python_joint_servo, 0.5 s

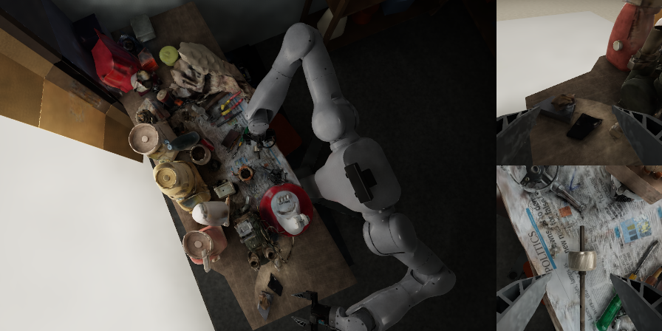R joints -56 8 14 -125 25 27 35, 212 -302 81, 6 21 -98, 96 -28 0, 66. L joints 139 -42 -134 -112 -40 27 -37, 358 392 196, 74 -33 -58, -40 -92 0, 83. Camera 361 -79 1352, -5 -11 -99, -92 39 0
right.servo_j([-0.970, 0.147, 0.247, -2.176, 0.441, 0.479, 0.616])
right.gripper.move(0.066)
left.servo_j([2.432, -0.736, -2.331, -1.955, -0.705, 0.477, -0.648])
left.gripper.move(0.083)

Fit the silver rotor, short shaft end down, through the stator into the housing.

right.servo_j([-1.005, 0.005, 0.222, -2.099, 0.373, 0.546, 0.587])
